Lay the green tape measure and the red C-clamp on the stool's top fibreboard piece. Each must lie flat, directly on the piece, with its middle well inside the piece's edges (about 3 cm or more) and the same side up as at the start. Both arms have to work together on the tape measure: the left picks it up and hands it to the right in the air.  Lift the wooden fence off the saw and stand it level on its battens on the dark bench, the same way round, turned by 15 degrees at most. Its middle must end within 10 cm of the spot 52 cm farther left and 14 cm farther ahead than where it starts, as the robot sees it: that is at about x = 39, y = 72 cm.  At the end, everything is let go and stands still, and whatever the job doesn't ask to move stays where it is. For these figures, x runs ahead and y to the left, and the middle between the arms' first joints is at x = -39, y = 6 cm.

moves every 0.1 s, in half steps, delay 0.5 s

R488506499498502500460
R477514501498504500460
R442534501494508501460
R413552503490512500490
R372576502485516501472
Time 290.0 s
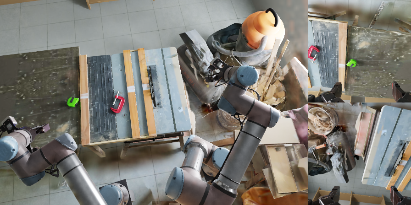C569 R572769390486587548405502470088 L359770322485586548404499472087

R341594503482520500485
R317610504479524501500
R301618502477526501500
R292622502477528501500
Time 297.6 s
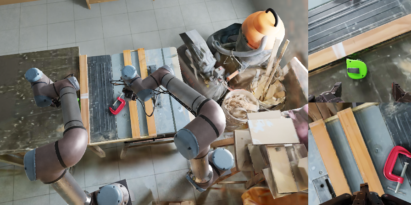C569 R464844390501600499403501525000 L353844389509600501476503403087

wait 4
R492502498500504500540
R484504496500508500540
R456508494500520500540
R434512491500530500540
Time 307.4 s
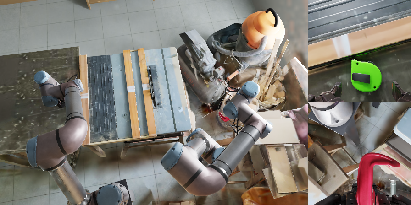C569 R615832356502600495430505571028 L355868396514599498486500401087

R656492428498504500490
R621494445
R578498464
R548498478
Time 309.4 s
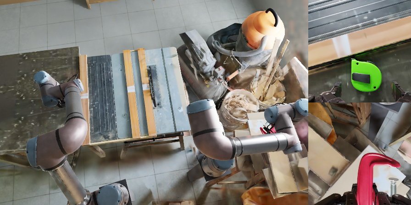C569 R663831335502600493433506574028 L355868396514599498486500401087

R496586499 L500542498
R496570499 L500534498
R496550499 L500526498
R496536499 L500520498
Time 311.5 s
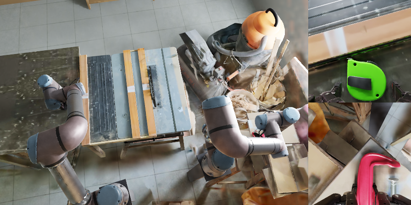C569 R662857334502600493433506574028 L355878395514599498486500401087

R500438500 L500484502502500500460
R500408500 L500470502502500500460
R497372503 L500438502
R495344505502498500500 L500412502
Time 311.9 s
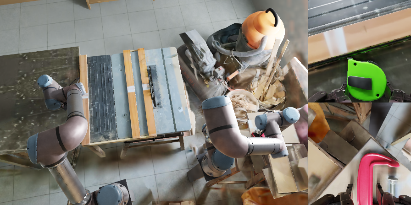C569 R663857334502600493433506574044 L355878395514599498486500401064

R473342527506488501500 L502374502
R453348547511476505500 L502344502
R416378583519458506540 L531334501
R387406612526442510540 L558334499500500498490
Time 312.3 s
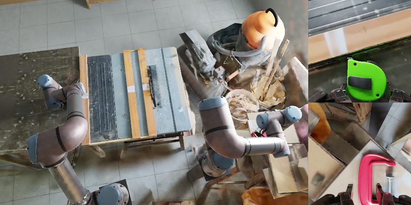C569 R663849334502600493433506574044 L355876395514599498486500401064

R362436637532428511540 L613360499499502496490
R346458654536418512540 L661384497499502494490
R335472660538412513532 L697416497498502491490
R328480664540410513519 L723444493498504491490
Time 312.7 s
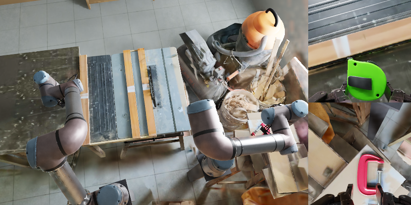C569 R660833337502600496430504571044 L355864395514599498486500401064

R319484658542408516505 L736460492498504491490
R310486650542406516505 L742472491498504489490
R299486635544404516500 L746476492498504489490
R292486623544400516500 L746478492498504489490
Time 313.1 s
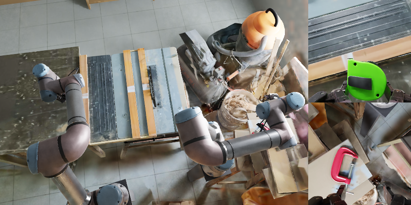C569 R643824355496599509411492545083 L369845395516599498486500401064

R282484603546398516500 L746480492498504489490
R273484586546398516500 L746480492498504489490
R267484562546396516500 L746480490498504489490
R263484543546396516500 L748480490498502489490
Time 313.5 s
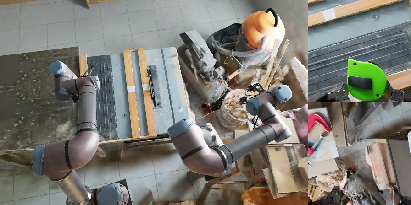C569 R622821374484596523402482506088 L397840394520598497484500401064

R259484522547396517500 L748480490498502489490
R257484505547396517500 L748480490498502489490
R266486494546400516500 L748482490498504489490
R275486488544404516500 L748482490498504489490
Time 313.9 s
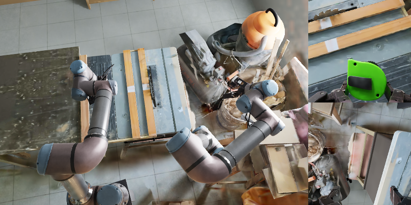C569 R599820385469590529408479467088 L423838394523597496483500401064

R302488486536416514500 L748480490498504489490
R326490488530426513500 L748480490498504489490
R367494490523444509500 L748482490498504489490
R401494492517458508500 L748482490498504489490
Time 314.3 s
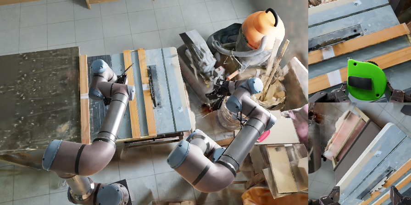C569 R571818389450582528433484428088 L452836393527596495482500402064

R437496496511474505500 L729484492498504489490
R464498498507486504500 L711484492498504491490
R480498500504492501500 L668488493499502494490
R490498500 L628492494
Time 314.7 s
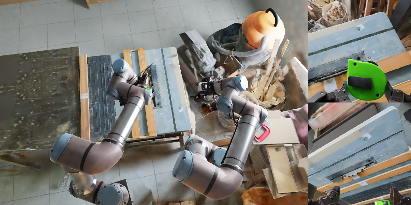C569 R547816388437575520464494407088 L481833392531595494480500402064

R494500501 L585494497
L552498497
L529500498
L516500500
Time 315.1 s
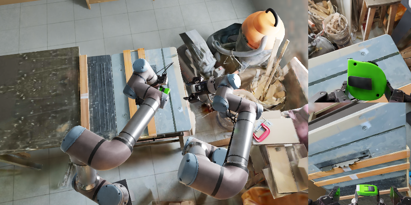C569 R537816387432572515477499403088 L508831391535593492479500402064

L510500500
L506500501
L504500501
hold
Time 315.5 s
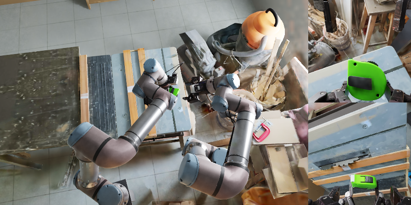C569 R536816387432572515479500402088 L521830390536593492479500402064

hold
hold
hold
hold
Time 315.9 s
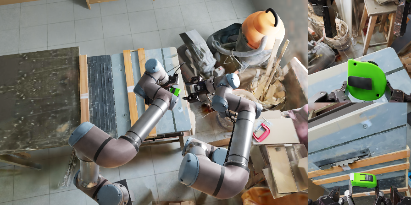C569 R536816388432572515479500402088 L522830390536593492479500402064

R494508501
R485516501
R468534505
R452552505
R445556508
R445558508502500502500
R451550507
R457542507
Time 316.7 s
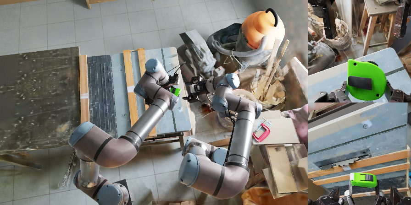C569 R536817388433572515478500402088 L522830391536593492478500402064

R468532505
R475524503
R484516500
R490510500
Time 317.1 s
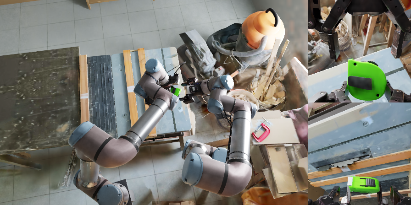C569 R530823389432572515478500402088 L522830391536593492478500402064

R494504499500500500460
R496502499500500500460
R497500497500500500460
R498500498
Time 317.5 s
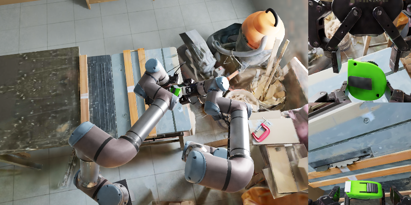C569 R526827390432572516478501402088 L522830391536593492478500402064

R500500498500500500460
R500500500500500500460
R500500500500500500460
R500500500500500500460
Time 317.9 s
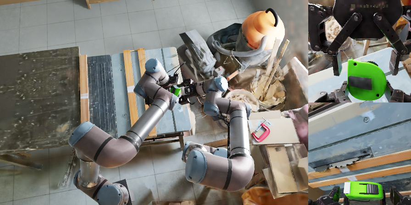C569 R525827390432572516478501402076 L522830390536593492478500402064

L502500500500500498514
L502500500500500498514
L502500500500500498514
L502500500500500498514
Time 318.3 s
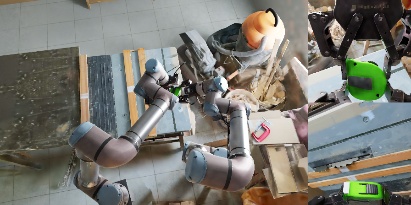C569 R525827390432572516478500402065 L522831390536593492478500402064

L496488501500500500510
L489480502
R511490498 L468454507
R519480496 L448430513
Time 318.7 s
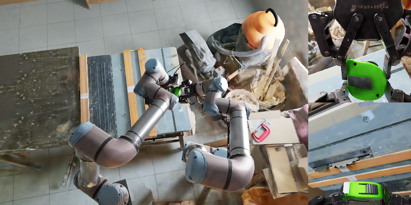C569 R525827389432572516478500402065 L522830390537593492479500402068

R546468496500504500490 L424430518502506502500
R571460495502508500490 L407436522503512505500
R613468499502518500490 L387470530506532508500
R649478503504526501490 L371504535511550513500
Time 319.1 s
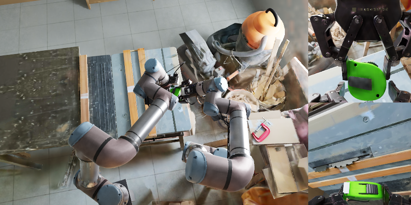C569 R525828389432572515478500402065 L522829390537593492479501402078

R685490507506538501490 L357540542517572516500
R711498509505544503490 L346568547522588521500
R728506508505550503490 L339588550523598524500
R736508508507552504490 L335596551525604526500
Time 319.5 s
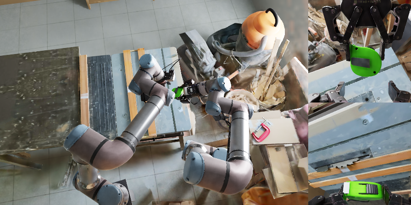C569 R530825389432571516477500403065 L514822392536593492476501403078

R741508505507554504490 L333602550525608526500
R744508502507556504490 L332608552525610526500
R745508494507556504490 L337616549523604526500
R745508486507558504490 L345620549523600526500
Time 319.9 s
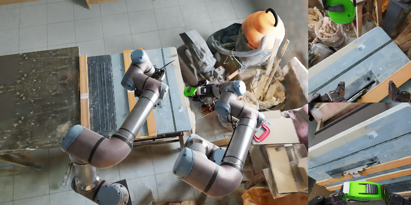C569 R554823390435570529461502408065 L495825398527596490447506415078

R746508473507558504490 L366624541520584521500
R745508461507558504490 L386626534516572518500
R742508446507558504490 L419630523511550513500
R739508433507558504490 L448632513506532510500
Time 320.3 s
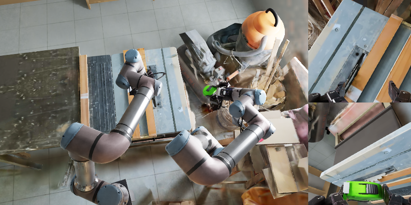C569 R582824391442568545441503419065 L476837404513599493415507447078

R734508415507560504490 L470614508503518507500
R729508404507560504490 L483596502501508504500
R722508388507560504490 L490566500
R716508377508560502490 L494544499
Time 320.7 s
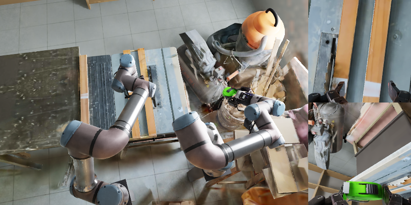C569 R612825388454566559424504436065 L461852409503600499402503479078

R711508365508560502490 L494526499
R708508358506558501490 L496516499
R703508355505558503490 L496510499
R701508355505558503490 L496508499
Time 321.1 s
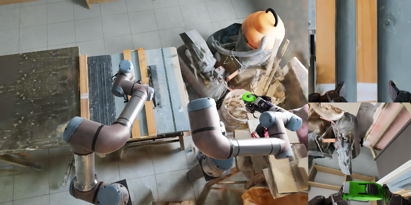C569 R639826378469563571410504456065 L457864410501600500401501487078

R682506365505552503490 L497506497
R663506377505548503490 L498504498
R629504402506536501490
R597504425504528501490
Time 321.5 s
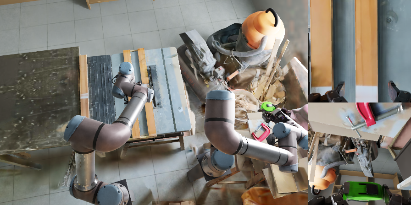C569 R661827365484561578403504477065 L457867410501600501401501487078

R564502451502518500490
R538500470502510500490
R522500484
R512500490
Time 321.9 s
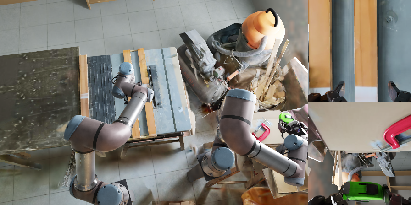C569 R683828349501559581400503499065 L457868410500600500401500487078

R507500495
R505500497
hold
hold
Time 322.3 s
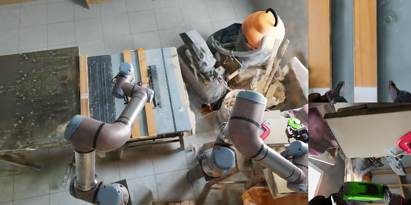C569 R693828342508558581400502508065 L457868410500600500401500487078

hold
hold
hold
R498510500 L500502502
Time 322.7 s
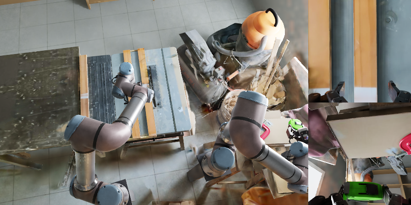C569 R693829341508558581400502509065 L457868410500600500401500487078

R498522502 L497508503
R498554502 L497522503
R496584501 L497534505
R496612501 L497546503
R496628501 L496550501
R495620503 L496548501
R495608503 L496546499
R495586503 L496536499
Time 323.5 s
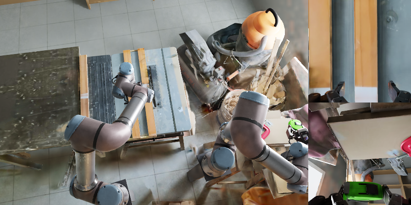C569 R694831341509558581400503509065 L457868410500600500401500487078

R495570503 L496530499
R498550502 L496522499
R498536502 L498518500
R498522502 L498514500
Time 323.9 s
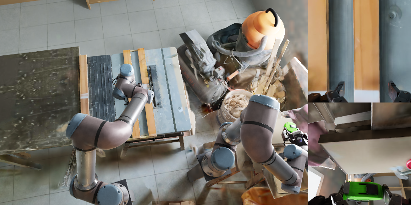C569 R694846341509558581400503509065 L457874411500600500401500487078

R498512502 L498510500
R498506502 L498508500
R496504501 L496506499
R498502502 L496506499
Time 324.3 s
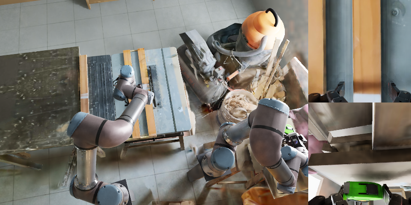C569 R694854341509558581400503509065 L457876411500600500401500487078

L498504500
hold
hold
hold
